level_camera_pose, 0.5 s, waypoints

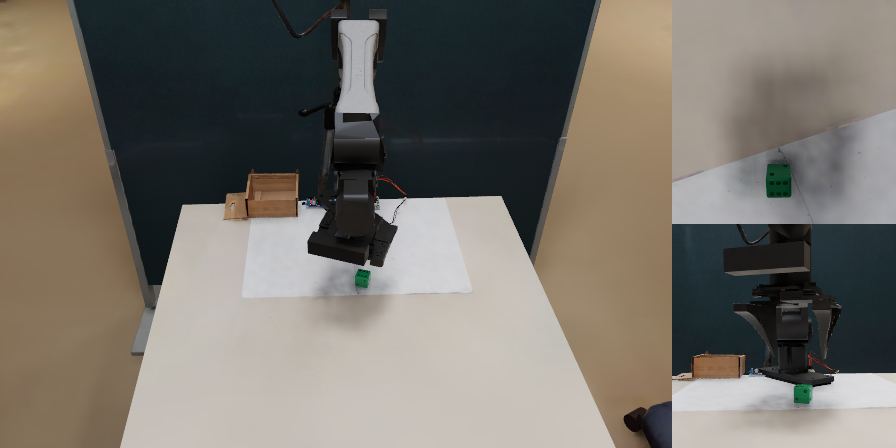R 43 704 841, -1 100 2, -95 -1 32, 74. Camera 787, 0 61 79, 100 0 0
R511676460499600502405499532074

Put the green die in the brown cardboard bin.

R512677460500600502405499531066
